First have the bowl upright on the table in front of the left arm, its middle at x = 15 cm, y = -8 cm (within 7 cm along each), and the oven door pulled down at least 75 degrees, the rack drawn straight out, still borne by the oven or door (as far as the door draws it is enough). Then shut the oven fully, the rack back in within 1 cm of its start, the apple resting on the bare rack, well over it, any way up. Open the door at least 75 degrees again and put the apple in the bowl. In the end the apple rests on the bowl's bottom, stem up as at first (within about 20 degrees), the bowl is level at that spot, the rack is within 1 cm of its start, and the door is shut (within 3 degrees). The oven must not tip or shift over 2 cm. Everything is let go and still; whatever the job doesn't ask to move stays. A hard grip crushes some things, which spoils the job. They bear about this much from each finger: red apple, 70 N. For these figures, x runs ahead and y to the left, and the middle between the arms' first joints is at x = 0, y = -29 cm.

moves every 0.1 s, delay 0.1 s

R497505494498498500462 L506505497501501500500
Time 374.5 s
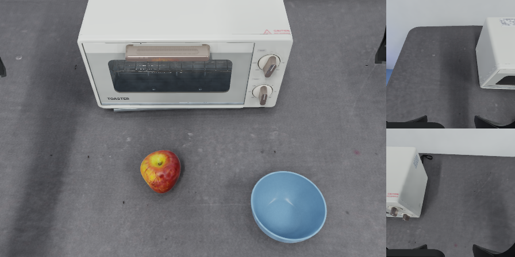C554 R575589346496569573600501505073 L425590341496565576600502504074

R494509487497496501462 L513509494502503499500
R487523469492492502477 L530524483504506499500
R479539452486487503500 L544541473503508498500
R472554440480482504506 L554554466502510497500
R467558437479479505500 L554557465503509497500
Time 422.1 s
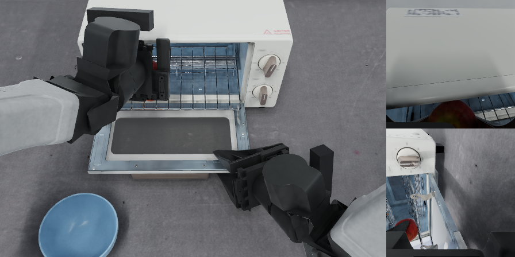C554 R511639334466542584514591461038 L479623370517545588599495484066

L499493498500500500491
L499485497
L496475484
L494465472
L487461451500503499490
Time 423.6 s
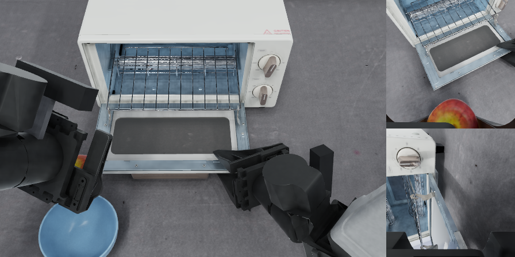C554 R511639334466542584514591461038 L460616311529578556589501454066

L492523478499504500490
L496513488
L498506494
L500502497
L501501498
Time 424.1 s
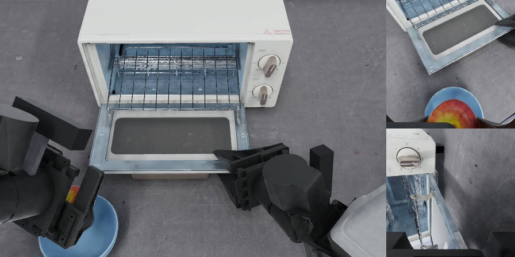C554 R511639334466542584514591461038 L457623304529580552587501450066

L501501498
L500502498
L500501498
hold
hold
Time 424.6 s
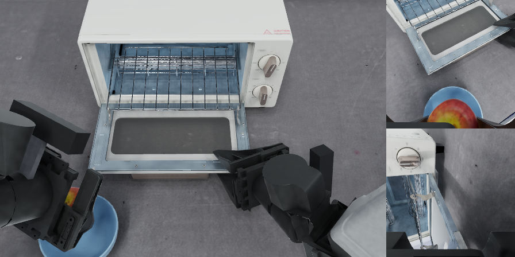C554 R511639334466542584514591461038 L457623303531579553586500449066

hold
hold
L500508501501499499490
L499516501
L498530499502499498490
L498538499503499498490
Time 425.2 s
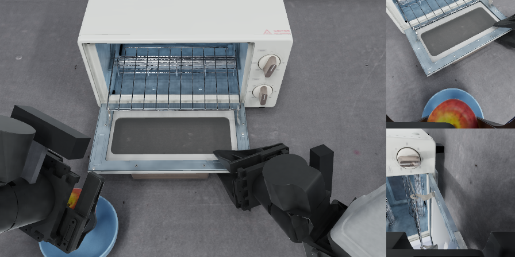C554 R511639334466542584514591461038 L457626304533576556586500449066

L497535498
L497528497500499499490
L499518499
L499513499
L499508499
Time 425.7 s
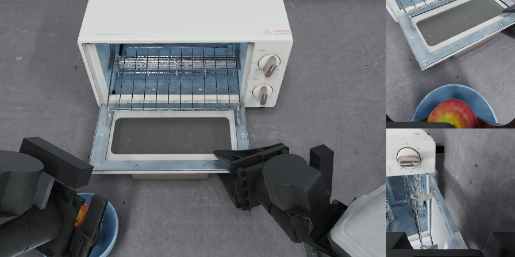C554 R511639334466542584514591461038 L457639304534574558587500450066

L500504500
hold
hold
hold
hold
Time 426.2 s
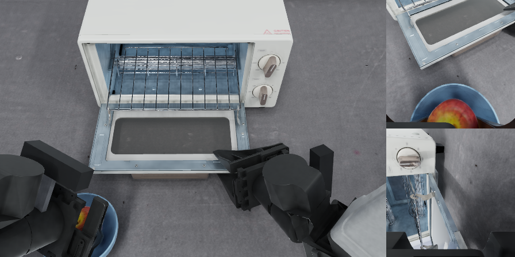C554 R511639334466542584514591461038 L457640304534574558587500450066

L499501500499500501514
L500501500499500501509
L500501500499499500507
hold
hold
hold
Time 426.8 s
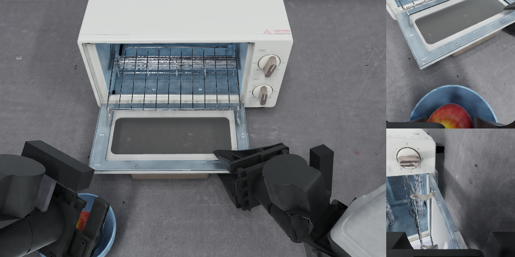C554 R511639334466542584514591461038 L457640304534574558587499450074

L499493500
L499485499
L499473499
L500461502
L498450497501500500500
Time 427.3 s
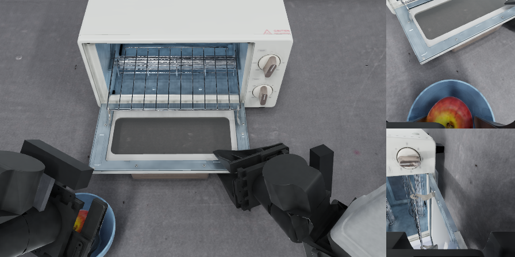C554 R511639334466542584514591461038 L456638302532577555587499450074

L495445491497500503500
L494446487495500504500
L494448486495500504500
L496462490496499503500
L498473494498500502500
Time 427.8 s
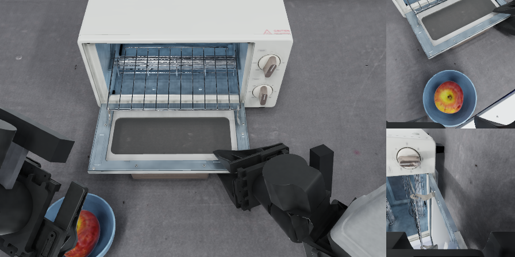C554 R511639334466542584514591461038 L453619295528585546587498451074

L499485498
L499491499
L500494500
L500494500
L500494500
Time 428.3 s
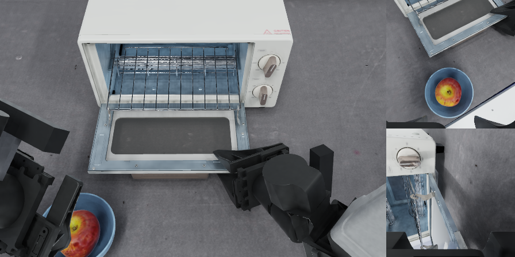C554 R511639334466542584514591461038 L452615294527586544587498451074

L500494500
L500495501
L500497501
hold
hold
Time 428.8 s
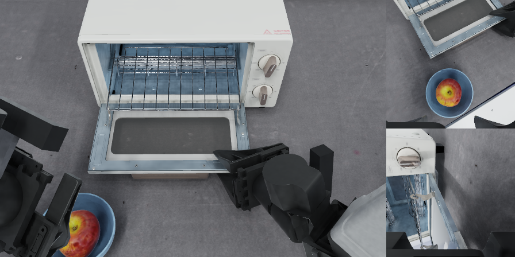C554 R511639334466542584514591461038 L452614294527585545587499451074

hold
R500498500501500500500
R500495501
R500491501503500500500
R500487501504500501500
R500481500506500501500
R501474500509501502500
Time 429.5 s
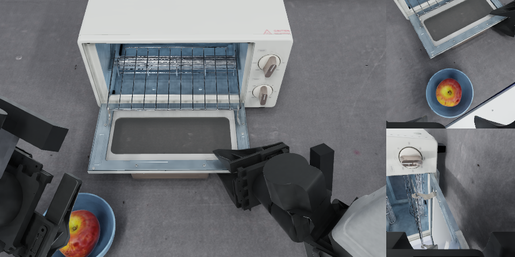C554 R511637334466541584514591461039 L452614294526585545587499451074

R502467501511502503500
R503464503512503504500
R504461505510503504500
R505461507507503504500
R504464511501503504507
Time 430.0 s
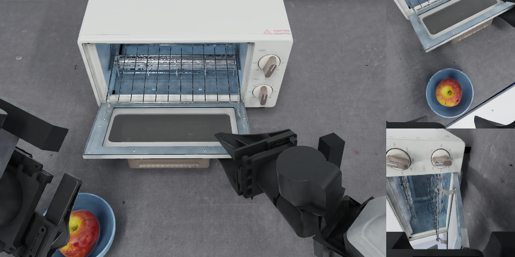C554 R511626335464530588509595471039 L452614294526585545587499451074

R502463517497503505507
R501460524494503506506
R501458530492504507500
R501463533488504507500
R501470533485503507500
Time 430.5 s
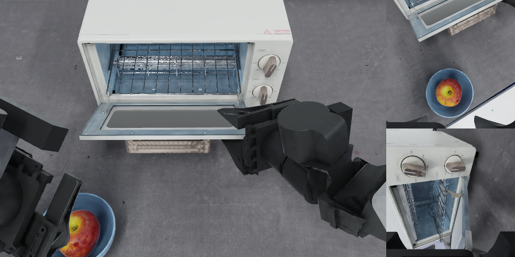C554 R513617341467543584511590458047 L452614294526585545587499451074

R499474531482502508506
R497478530480501507506
R495485527481501506500
R495488525482501506500
R496489521486501505493
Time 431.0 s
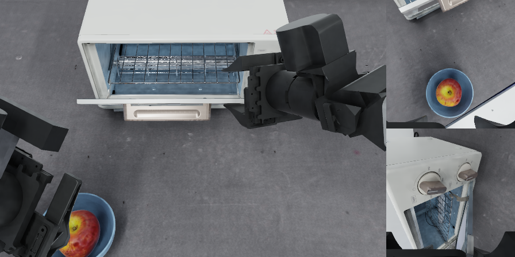C554 R514608352468564570507575434054 L452614294526585545587499451074

R496489520489501505493
R497486516495500504490
R497486514499500503500
R498487508501500502493
R499489504502500500500
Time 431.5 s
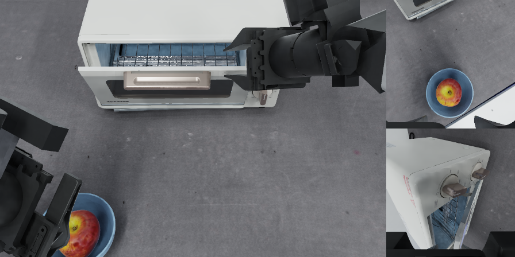C554 R514600358466569564504569428038 L452614294526585545587499451074

R500492498506500499500
R500490493511500499500
R504490488511500499500
R508500482506501498500
R515504473507501497500
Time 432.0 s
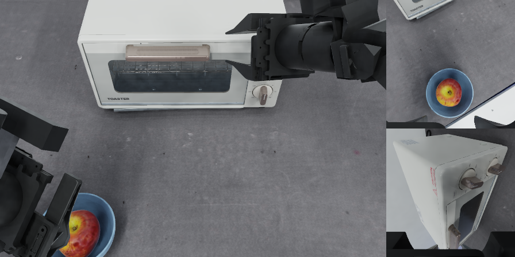C554 R515593357464560572501577436038 L452614294526585545587499451074

R520503465509502497500
R523499461511502498500
R522496464512502498500
R517502473508502497500
R511509482504502496500
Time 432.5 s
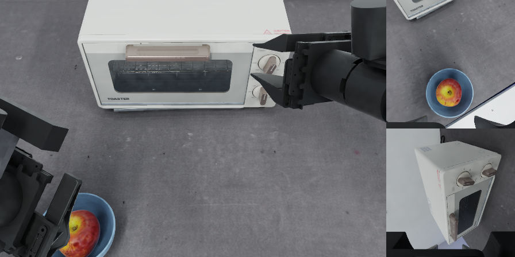C554 R523587343464547581498586449038 L452614294526585545587499451074

R505514492501501496500
R503516496499501496500
R501515498499501497500
R501514498499501497500
R501514498499501497500
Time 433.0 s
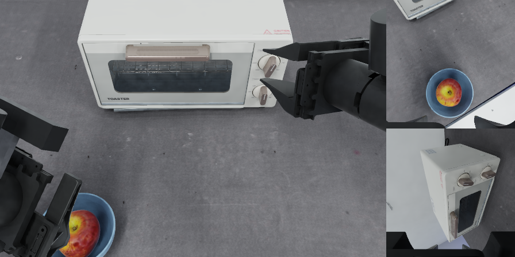C554 R525586340464544582498588452038 L452614294526585545587499451074

R500514498498501497500
R500511499
R500507500
R500506500
R500505500
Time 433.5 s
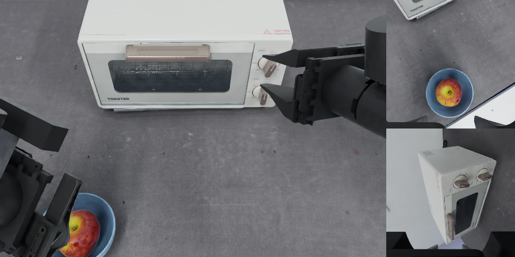C554 R526589340466546582499587451038 L452614294526585545587499451074

R499503500
R499502500
R499502500
R500502501
R500502501
R500502501
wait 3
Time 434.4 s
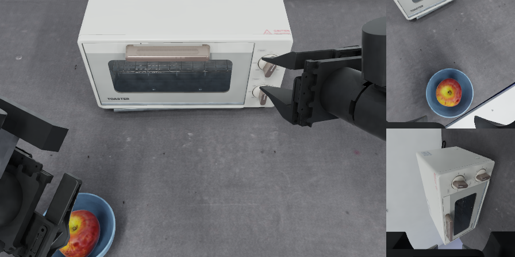C554 R525590340466546582500587451038 L452614294526585545587499451074

hold
hold
hold
hold
hold
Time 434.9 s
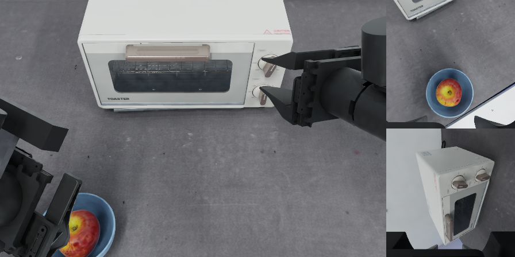C554 R525590340466546582500587451038 L452614294526585545587499451074

hold
hold
hold
hold
hold
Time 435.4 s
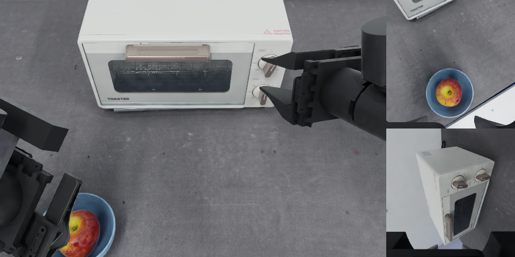C554 R525590340466546582500587451038 L452614294526585545587499451074

done
